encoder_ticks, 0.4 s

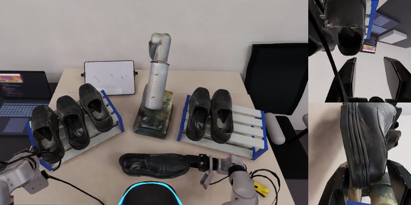R joints -58 -63 72 42 -72 -60 -73, 270 -139 92, 18 97 -16, 2 16 99, 44. L joints -117 118 -76 7 35 -71 -65, 237 384 264, 60 43 -68, -55 84 5, 35. Camera 1 3 837, 61 -3 -79, -2 -100 2
1389,1329,2866,2524,1227,1363,1220,44,720,3388,1188,2128,2452,1238,1309,35

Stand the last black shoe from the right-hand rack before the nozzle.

1383,1394,2881,2571,1183,1392,1192,4,720,3388,1188,2128,2452,1238,1309,35
